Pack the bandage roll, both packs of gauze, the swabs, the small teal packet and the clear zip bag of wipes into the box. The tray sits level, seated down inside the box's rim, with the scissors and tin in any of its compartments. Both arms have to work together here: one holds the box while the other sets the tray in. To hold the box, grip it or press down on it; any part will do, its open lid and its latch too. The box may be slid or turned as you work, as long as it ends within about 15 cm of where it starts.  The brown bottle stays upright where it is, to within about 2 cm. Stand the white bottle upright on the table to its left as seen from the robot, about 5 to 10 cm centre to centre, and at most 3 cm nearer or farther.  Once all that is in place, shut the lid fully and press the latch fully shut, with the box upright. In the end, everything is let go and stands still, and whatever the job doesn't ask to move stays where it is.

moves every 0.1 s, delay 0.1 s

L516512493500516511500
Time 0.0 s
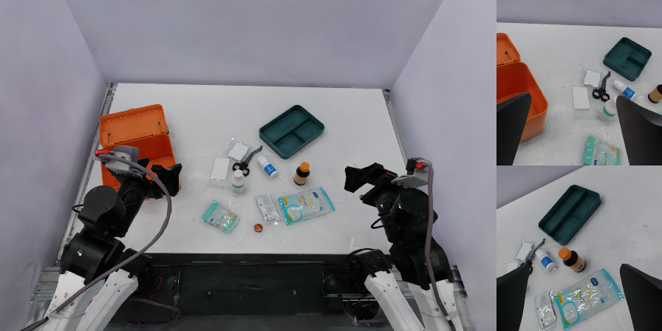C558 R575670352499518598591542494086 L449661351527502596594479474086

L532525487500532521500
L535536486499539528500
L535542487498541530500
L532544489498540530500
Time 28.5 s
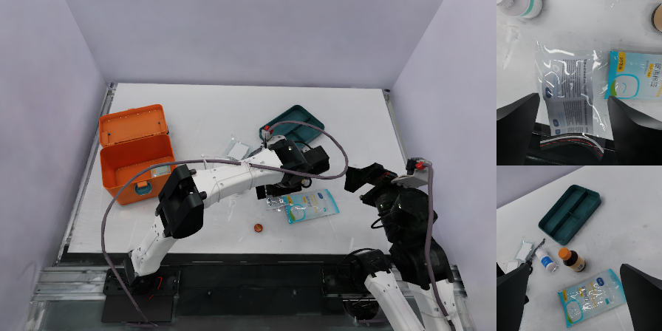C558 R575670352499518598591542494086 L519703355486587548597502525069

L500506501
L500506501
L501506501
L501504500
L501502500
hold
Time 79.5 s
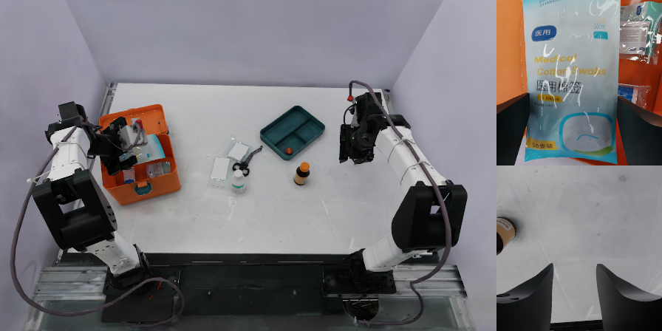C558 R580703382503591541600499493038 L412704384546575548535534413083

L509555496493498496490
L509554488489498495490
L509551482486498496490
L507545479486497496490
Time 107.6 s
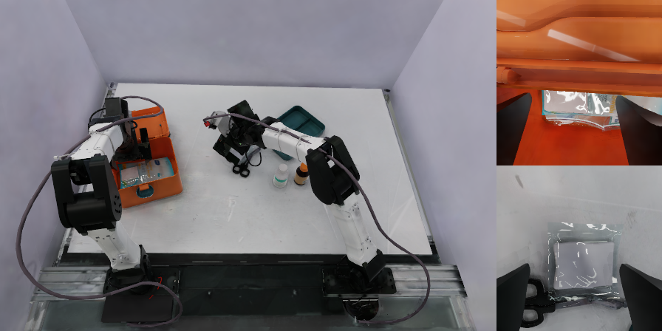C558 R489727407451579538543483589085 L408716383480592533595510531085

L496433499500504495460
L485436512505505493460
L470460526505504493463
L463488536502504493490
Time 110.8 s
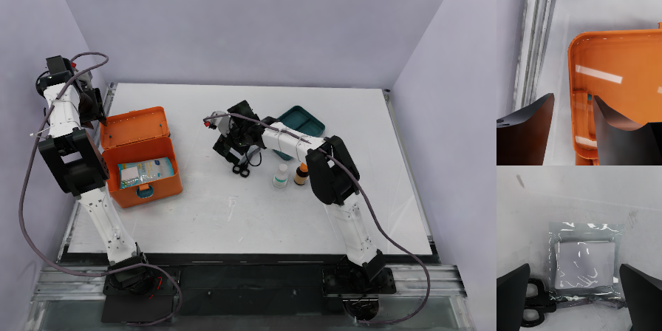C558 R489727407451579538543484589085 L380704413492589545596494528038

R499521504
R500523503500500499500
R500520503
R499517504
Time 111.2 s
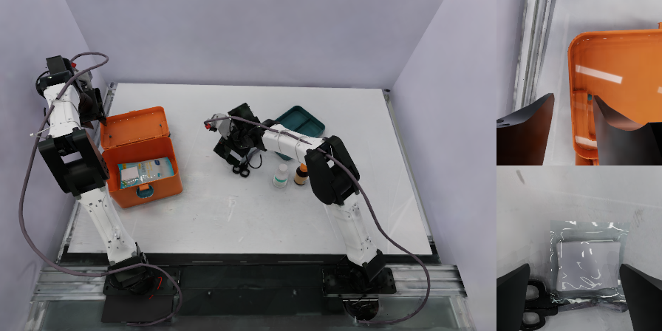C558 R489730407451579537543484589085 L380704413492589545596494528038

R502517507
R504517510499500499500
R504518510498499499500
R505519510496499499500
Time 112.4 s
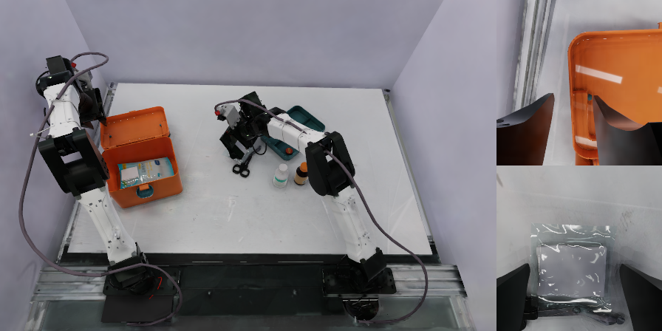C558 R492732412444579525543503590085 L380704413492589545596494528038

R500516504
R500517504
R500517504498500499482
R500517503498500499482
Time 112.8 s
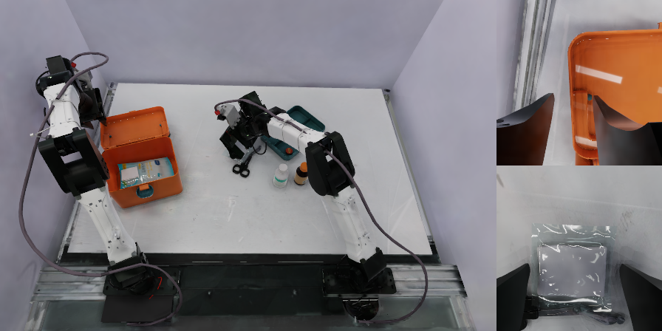C558 R491732413444579525543503590081 L380704413492589545596494528038

R501516502498500499487
R504515501
R505514500
R505513500498501497500
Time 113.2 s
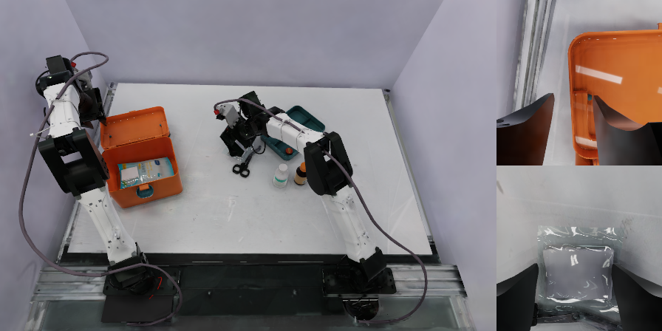C558 R490732413442578524543504590068 L380704413492589545596494528038

R509507495498501495500
R513501490497501492500
R517482484495501491500
R519463479494501491500
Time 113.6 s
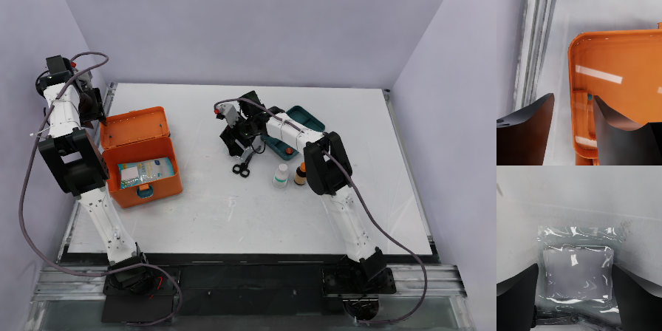C558 R490732414443578524543504590068 L380704413492589545596494528038

R519443478495501492500
R514423483498500495500
R504410497506500501500
R497406507512500505500
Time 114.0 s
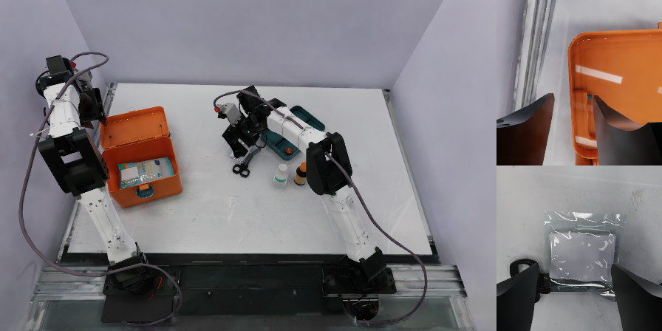C558 R494725409449585517544509589068 L380704413492589545596494528038

R499431505511500504500
R502453500508500502500
R504467497505500501500
R503470497505499501500
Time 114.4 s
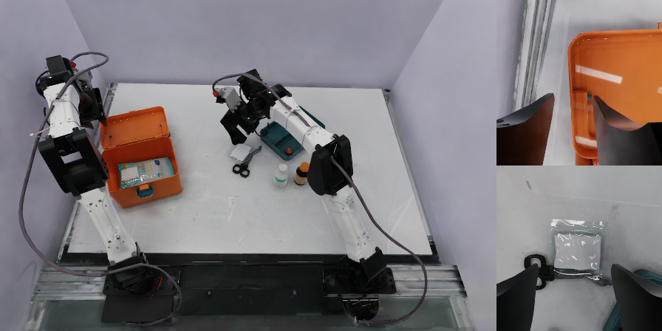C558 R493713411447582521544505589068 L380704413492589545596494528038

R502470498506499501500
R502469500506499502500
R501469501506499502500
R500473501506499502500
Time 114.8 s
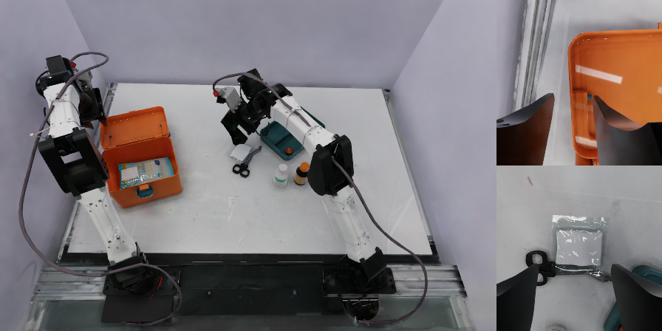C558 R494711411447582522544505589068 L380704413492589545596494528038

R500482501505499501500
R499493501
R499502501
R499509501
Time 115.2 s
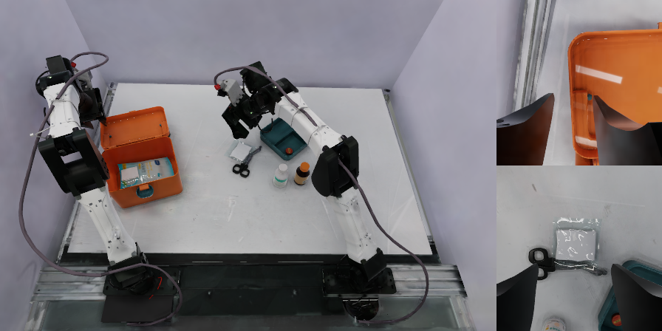C558 R494702411445580526544501590068 L380704413492589545596494528038

R499510501
R499509501
R499509501
R499509501
R499509501
R499509500
R500509500
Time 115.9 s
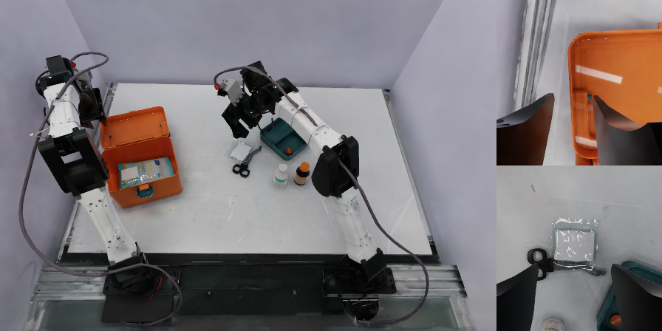C558 R494702411445579527544500590068 L380704413492589545596494528038

R500509500
R500507500
R500504500
hold
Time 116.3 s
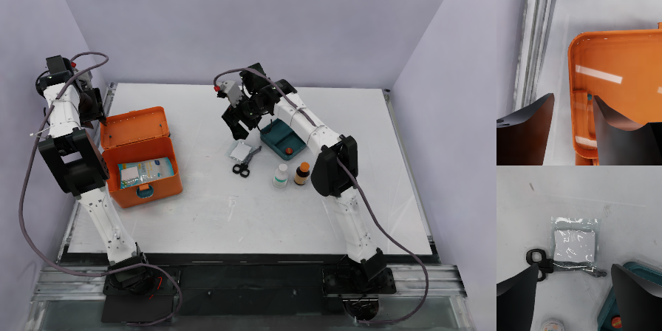C558 R494705411446580525544501590068 L380704413492589545596494528038

hold
R500498499
R493507512511502501518
R486516524523504501518
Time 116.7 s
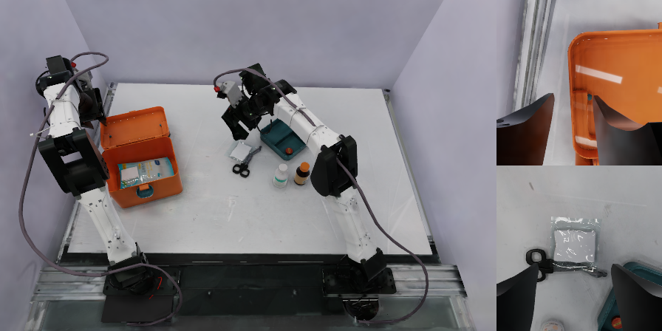C558 R494706412446580526544500590072 L380704413492589545596494528038

R486535515524503498513
R481532505525501498500
R482512501519499501500
R487496501512499503500
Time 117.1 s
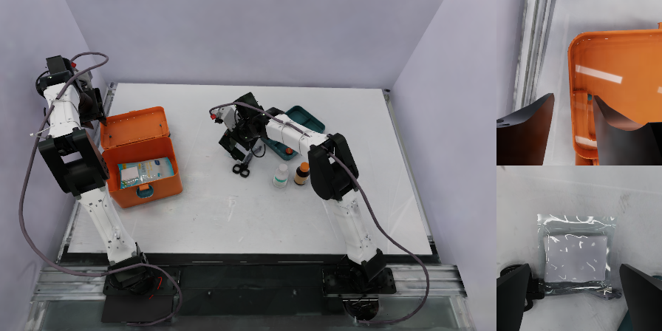C558 R494730408454583531544490589085 L380704413492589545596494528038

R492483509510500505500
R498488509507500504500
R501492505505501502500
R502494504503501501500
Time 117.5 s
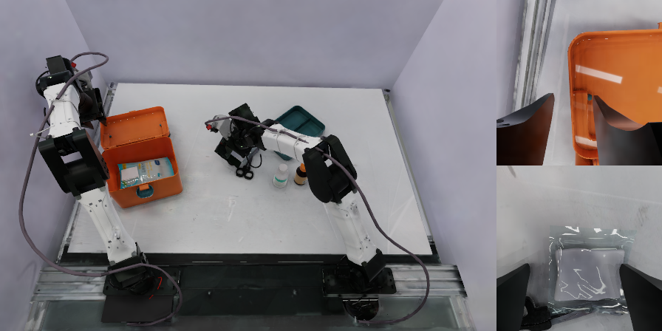C558 R490733408452580536542485589085 L380704413492589545596494528038

R504495502
R505496500
R506496502
R508496504500500499500
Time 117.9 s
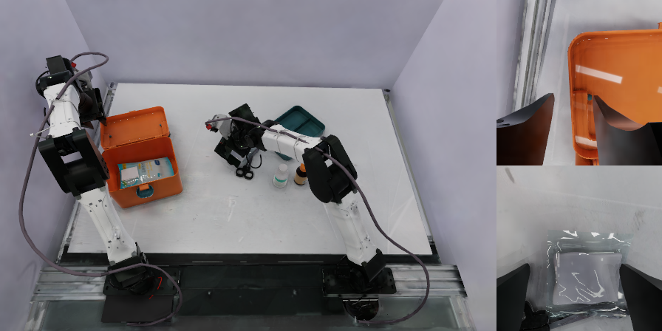C558 R490733408451579537542485589085 L380704413492589545596494528038

R510496506
R511496508
R511496510
R509495511500501499500
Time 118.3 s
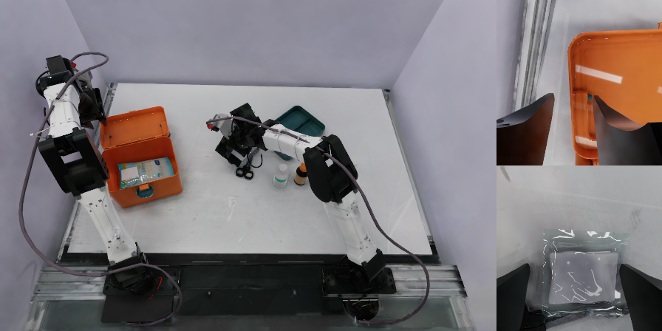C558 R491733409451579537542484589085 L380704413492589545596494528038

R506496508
R503496506
R502496504
R502496504
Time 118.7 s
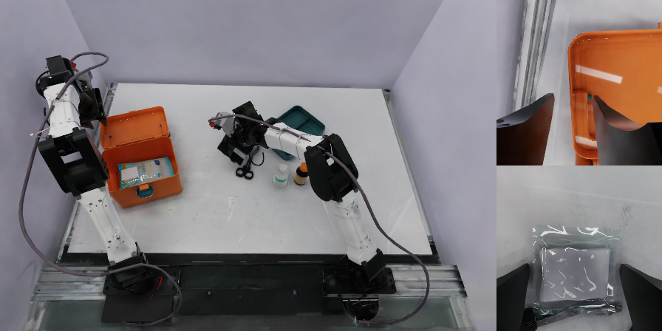C558 R492733411452579537543484589085 L380704413492589545596494528038

R502495504
R502496503
R502496503
R501496502
R500497502
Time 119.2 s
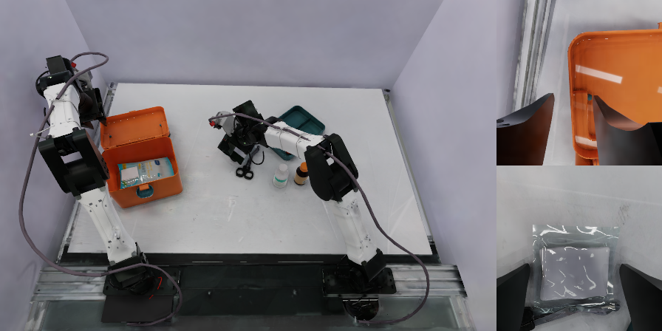C558 R493732411452580537543484589085 L380704413492589545596494528038

R499498501
hold
hold
hold
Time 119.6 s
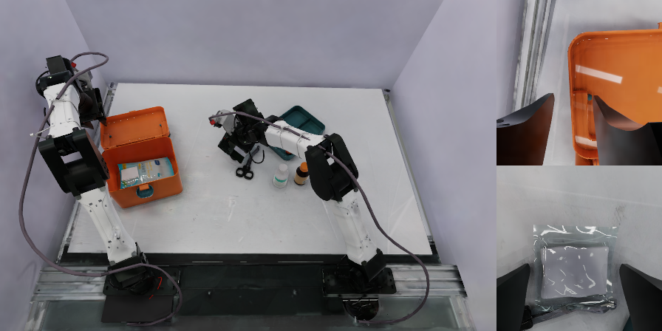C558 R493731412452579538543484589085 L380704413492589545596494528038

R499506493492499504500
R498511487484497508500
R500512492481498510500
R502510499481500510500
R501505502487502507500
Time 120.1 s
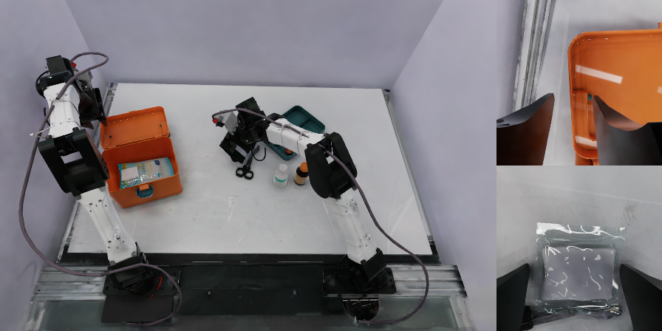C558 R493734412447580529542494591085 L380704413492589545596494528038

R499502502493502504500
R497501496496501502500
R496500494497501501500
R496500494
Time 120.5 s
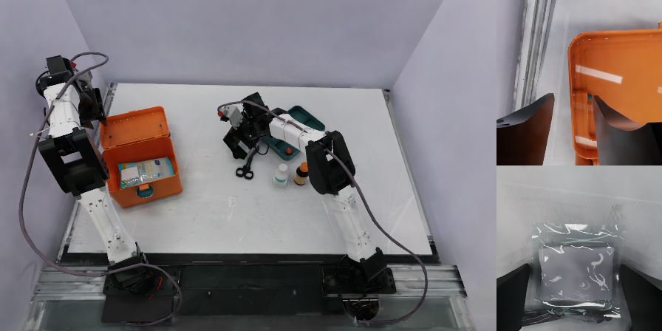C558 R495734415445580526543501590085 L380704413492589545596494528038

R496500494497500501500
R496500494497501501482
R495500494498500501482
R496500495498500502486
R498500496498500501487
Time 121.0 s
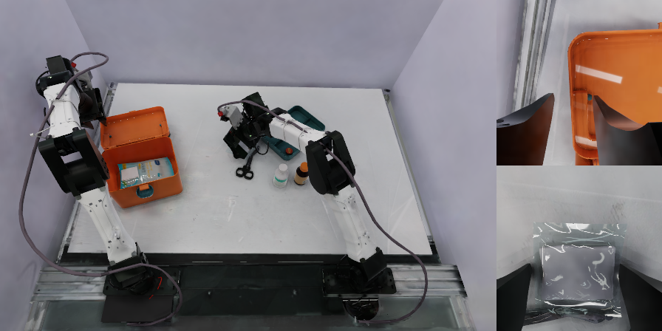C558 R495734414445580525544501590082 L380704413492589545596494528038

R498500496498500501487
R498500497
R498501497
R499501497
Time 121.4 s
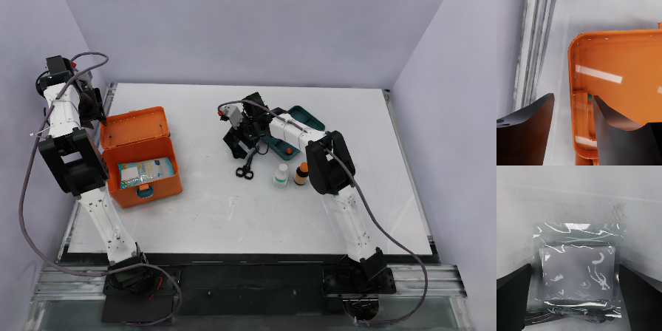C558 R494734414445580525544503590082 L380704413492589545596494528038

R499501498
R500501498
R500501498
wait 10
L497509506503501501500
L494518512505501502500
R501502498 L495525509503501501500
R502503497499500499490 L499528503
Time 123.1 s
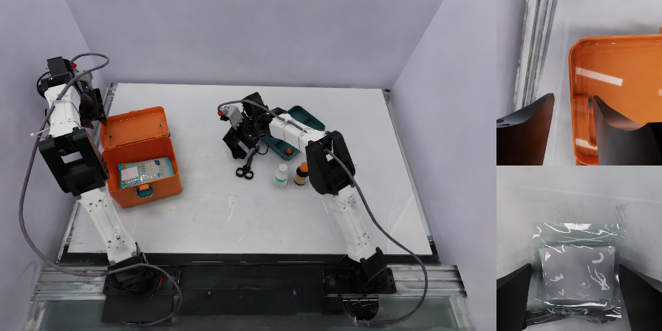C558 R494734414444579524544503590082 L379706414492588546596494528038

R504496493497500498490 L500524500500501499500
R506490490496500497490 L501522498
R509473486495500496490 L501511499500501500500
R512457484494501496490 L501508500
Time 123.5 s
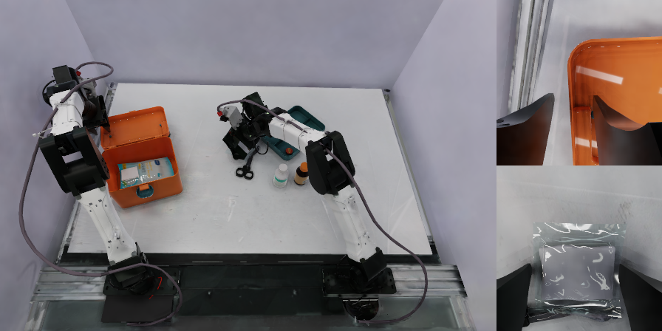C558 R494734412446581522543505590082 L379713413492589545596494528038

R512436488497501498490 L501505499500501499462
R508415495 L501504499500501499462
R496401496508500507490 L501504499500501500475
R486396492512498510490 L501505498
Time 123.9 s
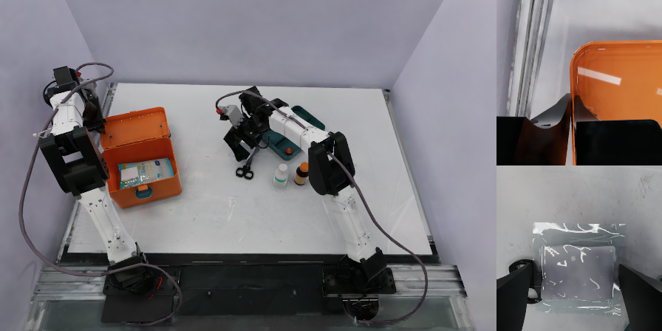C558 R496722407450585515543510590082 L379713414492589545596494529002

R477409479512495511490 L500504498
R468421473512493512490 L500504498
R471439474510494510490 L498502503502501501499
R478452478508496509490 L496499507504501503499
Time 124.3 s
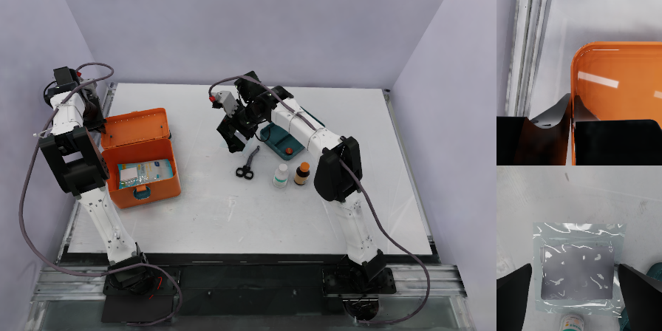C558 R489704399443581516536507593082 L380714414493588546596493528002

R491467491506499506490 L505492510510504504499
R498476500505501505490 L514484512516506506499
R503479509506503504490 L529484507513508505499
R504480510506503504490 L541486503507510503499
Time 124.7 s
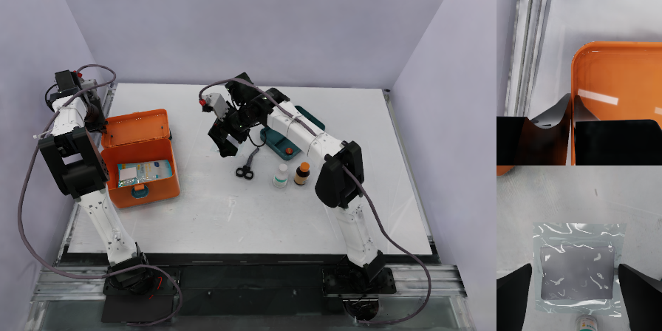C558 R484699392440579514531507595082 L381713414491584554596493526002

R504480510506503504490 L550489506504511501499
R504480510506503504490 L553490506503512501499
R503480510506503504490 L551489503503510500499
R502482511506503504490 L549488502503510500499
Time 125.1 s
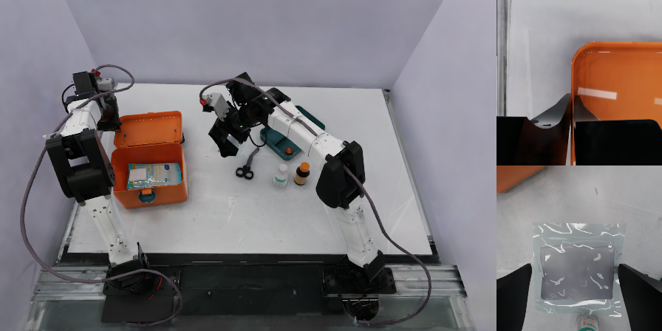C558 R485697392440578514531507595082 L394713417496582557599494515002

R500488509504502503490 L548488501503509500499
R500497506 L548487501503509500499
R500504503 L548487501503509500499
R500506502 L548487501503509500499
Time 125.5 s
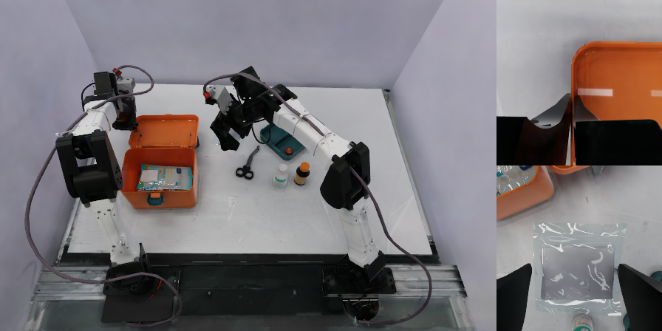C558 R485692394437575519533504594082 L408713418502582558600494504002

R500506501 L548486502504508500499
R500506501 L548485502504508500499
R500506501 L536488502504506500499
R499505501 L525491502504503500499
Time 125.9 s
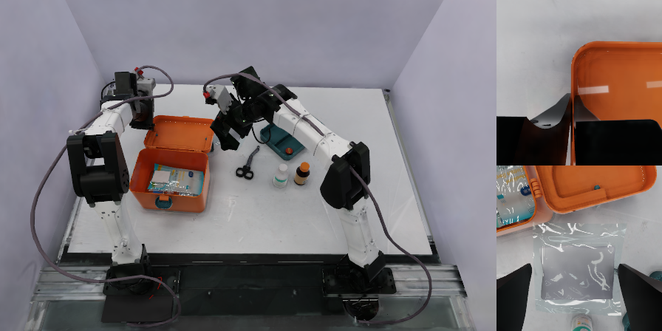C558 R485692394437575519533503594082 L422713419509581558600494493002

R499505501 L511494500503500500499
R499505501 L504497498501498500499
R499505500 L504497498
R499504500 L504497498
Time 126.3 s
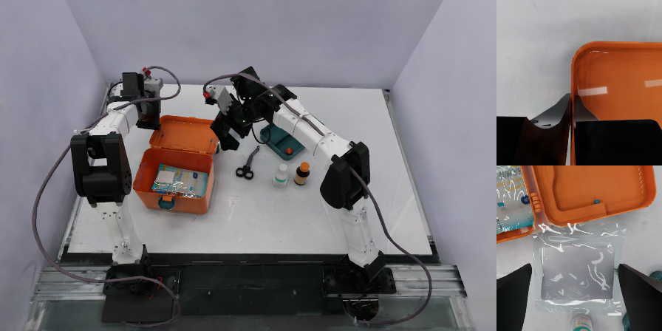C558 R485693394437575519533503594082 L425713419510580559599494490002

L505497498
L505497498
L505497498
L504497498
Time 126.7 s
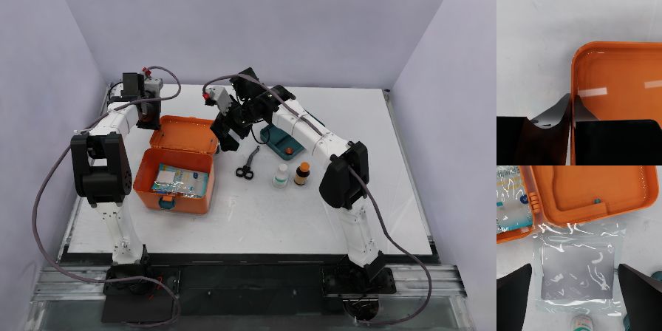C558 R485694394437576519533504594082 L426713419510580559599494491002

L502496498
L499496499
L498496499
L498496500
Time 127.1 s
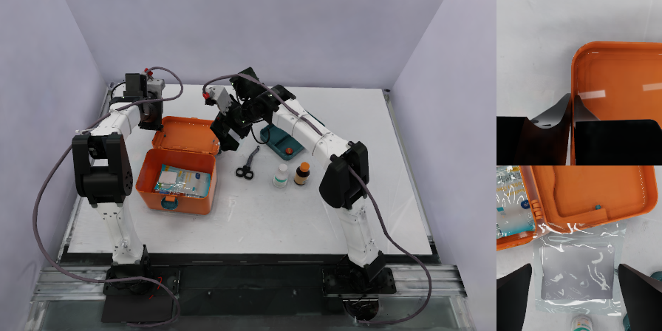C558 R485694394437575519533504594082 L427713419510580559599494491002

L497496500
L498496500
L498496500
L498496500
L498496500
L498496501
L498497501
L499498502
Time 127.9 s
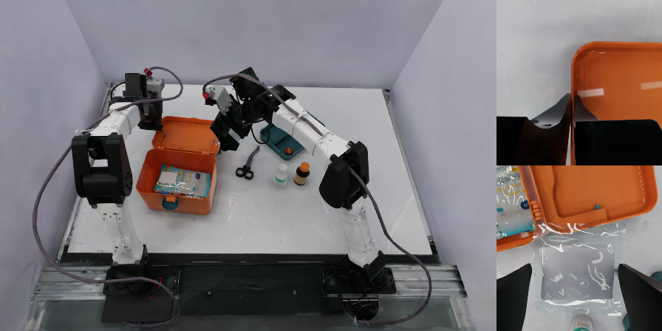C558 R485694394437576519533504594082 L427713418510580559599494492002

L499498502
L499498502
L499498502
L500498502
L500498502
L500498502
L500498502
R486495491501499502490 L500498502
R471490482501497504490 L500498502
R455486472503494506490 L500498502
R442482464504491508490 L500498502
R438483461506490510490 L500499502
R438485463507490511490 L500499502
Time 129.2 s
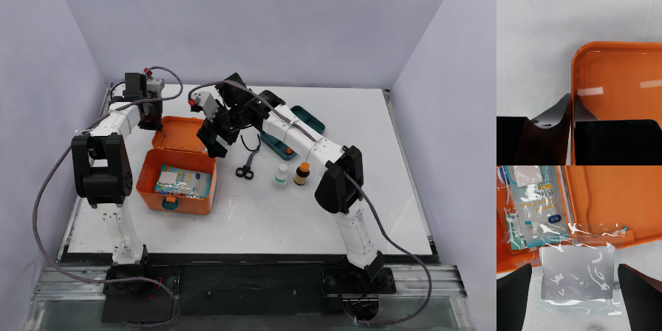C558 R471690383432572514524504597082 L427713418510580559599494492002

R443495466507490512490
R446504468508490513490
R461525479506491511490
R475536488504493508490
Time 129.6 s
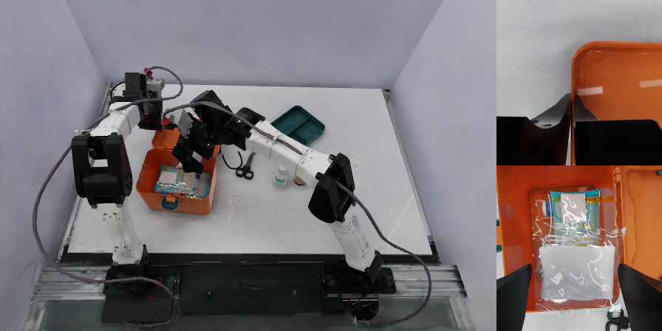C558 R457692372426567510514501599082 L427713418510580559599494492002

R481535499504497508490
R482532505504499507490
R479533505503499506490
R480541504502499504490
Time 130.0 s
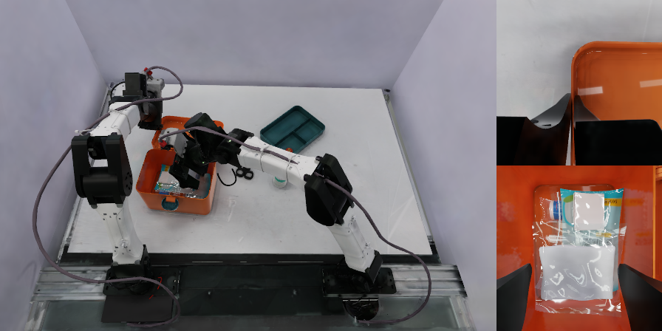C558 R452705369425565508511500599082 L427713418510580559599494491002

R485544501500499501490
R489543496499499499490
R493527495
R496513496500500501490
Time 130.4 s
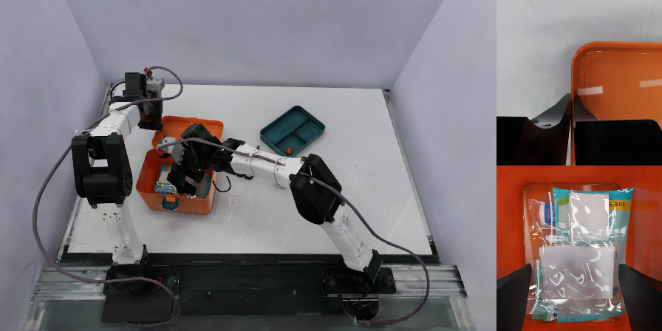C558 R449717370425566507510501599082 L427713418510580559599494491002

R498505498500500501514
R498503499500500502505
R499503499
R499503499
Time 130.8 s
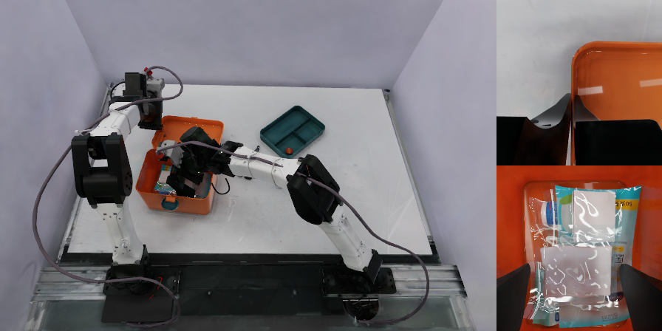C558 R448719369425566506510502599085 L427713418510580559599494491002

R499503499
R500503499
hold
hold
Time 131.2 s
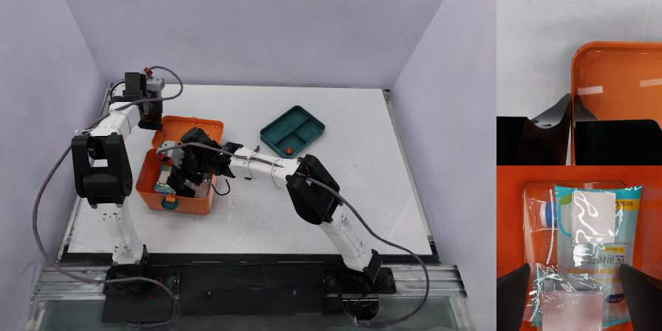C558 R448720369425566507510502599085 L427712418510580559599494491002

R500498499
R499497499
R500497499
R500497499
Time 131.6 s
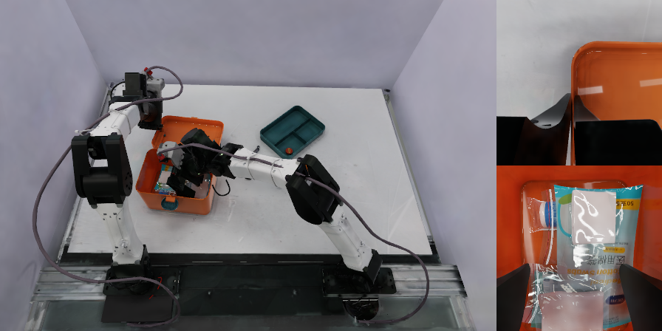C558 R448720369425565506510502599085 L427712418510580559599494491002

R500497499
R500497499
R500497499
R500497499
R500498500
R500498500
R500498500
R500498500
R500498500
R500498500
R500498500
R500498500
hold
R500498500
hold
R500498500
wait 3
R513486495499500496500
R525474491497499493500
R534454493496503492500
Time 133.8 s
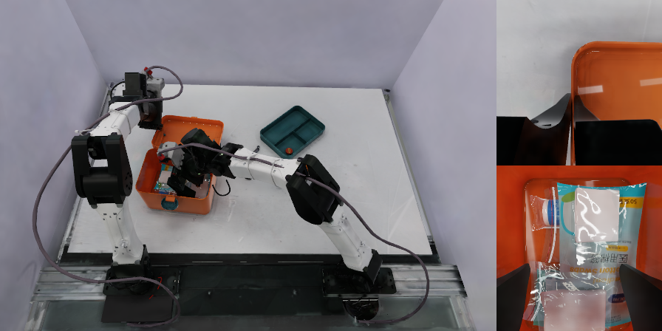C558 R449720368426567505510503599085 L427712419510580559599494491002

R536438497497507493500
R531432507496522494500
R527433517495537494500
R534453524494545494460
